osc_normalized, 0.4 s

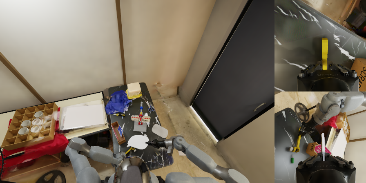R 325 -101 293, 19 84 -50, 36 41 84, 6. L 306 104 19, 36 -7 -93, 74 64 23, 14. Camera -47 -12 1398, 66 -1 -75, -1 -100 1

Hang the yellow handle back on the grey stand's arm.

[0.007, 0.017, 0.027, 0.014, -0.053, 0.037, 1.00, -0.007, 0.006, 0.081, -0.003, 0.004, 0.000, 1.00]
